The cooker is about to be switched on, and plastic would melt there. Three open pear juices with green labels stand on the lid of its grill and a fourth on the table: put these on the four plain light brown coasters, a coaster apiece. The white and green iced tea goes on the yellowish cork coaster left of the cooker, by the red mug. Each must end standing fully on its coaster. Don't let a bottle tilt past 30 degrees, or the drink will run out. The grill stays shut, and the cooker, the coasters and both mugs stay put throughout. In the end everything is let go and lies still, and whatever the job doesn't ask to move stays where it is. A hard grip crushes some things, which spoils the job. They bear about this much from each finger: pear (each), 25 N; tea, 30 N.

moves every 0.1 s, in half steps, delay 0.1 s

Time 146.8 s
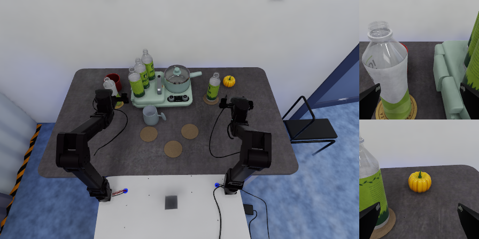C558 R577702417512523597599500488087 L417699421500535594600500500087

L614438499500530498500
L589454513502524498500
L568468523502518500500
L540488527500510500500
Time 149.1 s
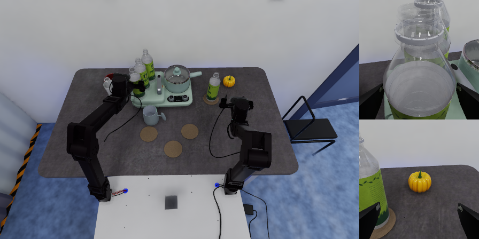C558 R577702417512523597599500488087 L442689435519533592598499481074

L500500504500498500491
L500502500500500500494
L498502502500500500495
L498502502500500500495
L498502502500498500505
L500492498
L500484494498500500500
L512468469498504500500
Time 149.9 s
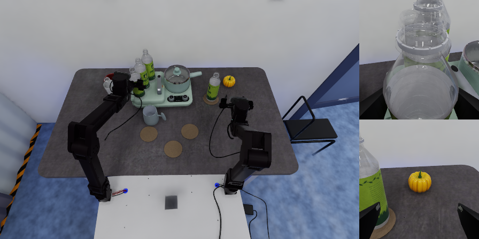C558 R577702417512523597599500488087 L442688436519534592598499481064

L522454448500508500500
L550452422504514500500
L569468407504518500500
L599482415502524500500
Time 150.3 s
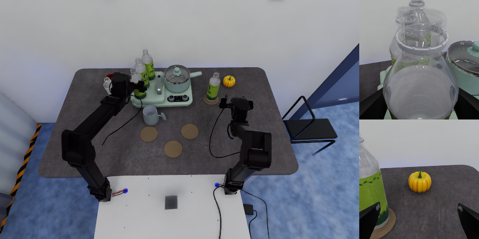C558 R577702417512523597599500488087 L448681425524534591597499474064

L614484430502524500500
L621488437502526500500
L621490437502526500500
L619496437502526498500
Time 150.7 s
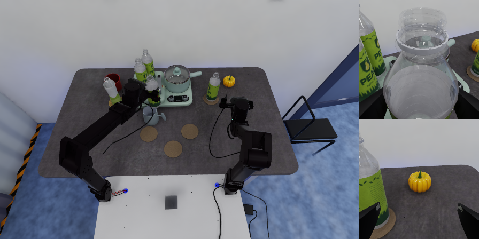C558 R577702417512523597599500488087 L471679411541534585590499457064

L619500437504526498500
L617514439506526496500
L617526443506526496500
L608546446504526496500
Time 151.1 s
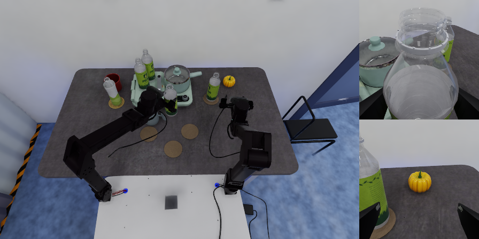C558 R577702417512523597599500488087 L495682399557533575580499440064

L604558448504524496500
L590570453504522496500
L579572458504520496500
L548562474504512498500
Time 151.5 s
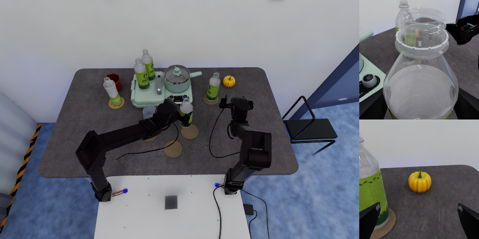C558 R577702417512523597599500488087 L514696388568534565569499428064

L527552486504506498500
L510536497
L506526500
L502514502502500498500
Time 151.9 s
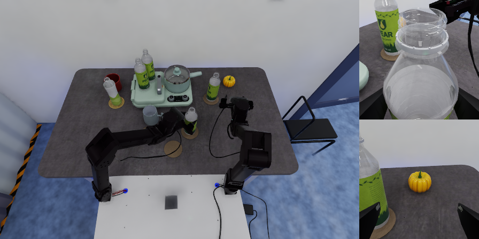C558 R577702417512523597599500488087 L519708385571534562566500425064

L500506502
L500502502502500498524
L500502502502500498524
L498502502500500500517
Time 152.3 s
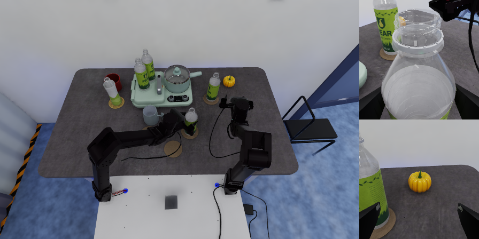C558 R577702417512523597599500488087 L519709385571533562566500424078

L498504500
L498506500
L496504500
L496504502
L498504502
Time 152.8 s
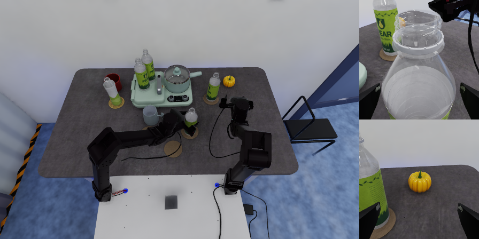C558 R577702417512523597599500488087 L519709385571533562565500424087

hold
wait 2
L489498489
L477496480
L446486470
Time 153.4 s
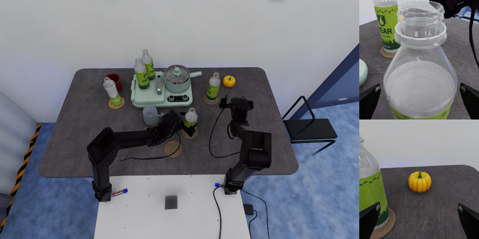C558 R577702417512523597599500488087 L518710384571534562566500424087

L422476466500500500500
L406468497500492500500
L400466525500486500500
L393470560500478500500
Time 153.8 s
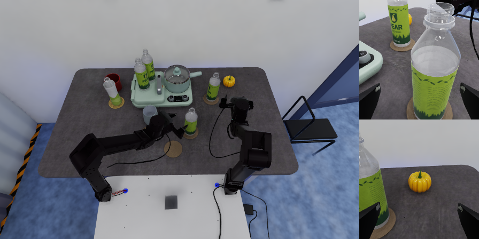C558 R577702417512523597599500488087 L503706381569535564568500427087

L394468580500474500500
L397466594500470500500
L400460599500468500500
L402460601500468498500
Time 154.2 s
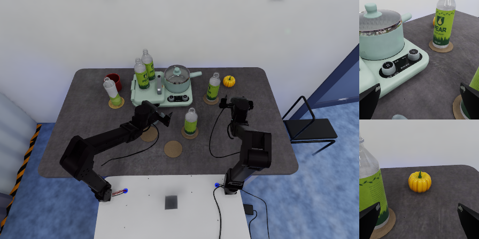C558 R577702417512523597599500488087 L482700397556535575580500440087

L400466601500468498500
L402468601500468498500
L404466603500466500500
L406466605500466500500
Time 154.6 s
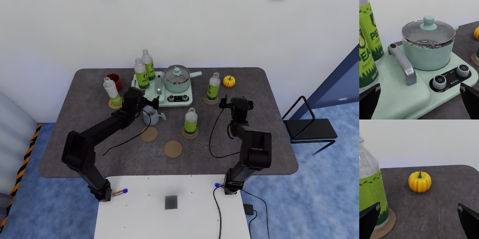C558 R577702417512523597599500488087 L463694416539534585591500458087

L406468605500466498500
L425474595500474498500
L446480584500480498500
L475490560500488498500
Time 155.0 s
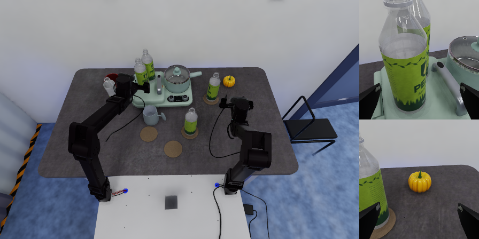C558 R577702417512523597599500488087 L448689436523534591597500475087

L491496541500494498500
L498498520
L499496508
L500494502
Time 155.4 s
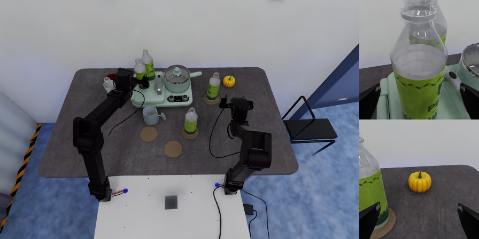C558 R577702417512523597599500488087 L446689442520534592598499479087

L500494502
L500494502
L500494502
L500496502
hold
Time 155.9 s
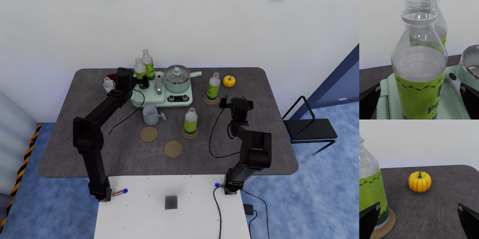C558 R577702417512523597599500488087 L446688443520534592598499479087

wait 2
L503502514
L506506527
L507508539
L509508543
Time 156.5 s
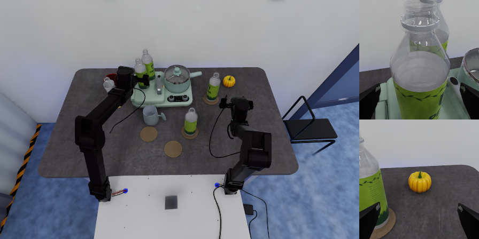C558 R577702417512523597599500488087 L446688446520533592598499479087

L507504535498500500478
L504502522498500500478
L501498510500500500479
L502496502500500500491
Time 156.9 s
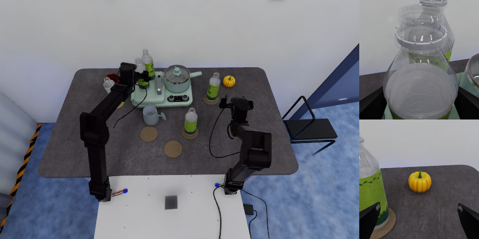C558 R577702417512523597599500488087 L448688452520534592598499479067

L500498500500500500494
L500498500500500500495
L500498500500500500495
L500498500500500500505
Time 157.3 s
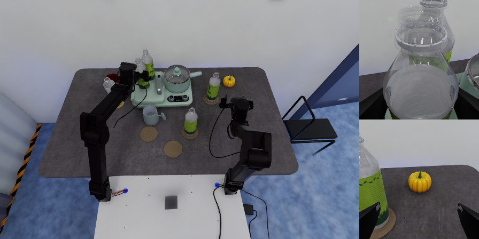C558 R577702417512523597599500488087 L448688452520534592598499479064

L502488498
L502476494
L511460465502506500500
L521446435504512500500
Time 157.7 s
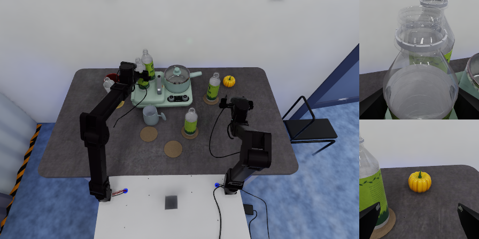C558 R577702417512523597599500488087 L447688451520536591598499479064

L540446397506520498500
L556460374506526498500
L568478365504530500500
L572480365504532500500
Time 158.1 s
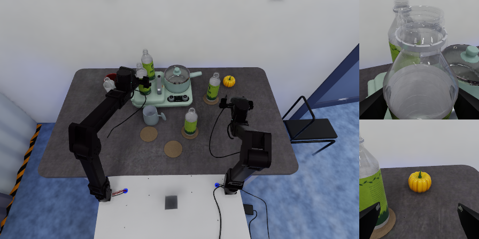C558 R577702417512523597599500488087 L454681432530535589595498469064

L572484365506532500500
L572488365506532498500
L572496367506532498500
L572500369506530498500
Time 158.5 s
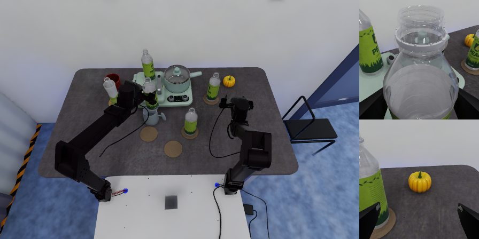C558 R577702417512523597599500488087 L467680406546535582587498451064

L572510371506530498500
L572520375508530497500
L567536381508526497500
L567544387508526495500
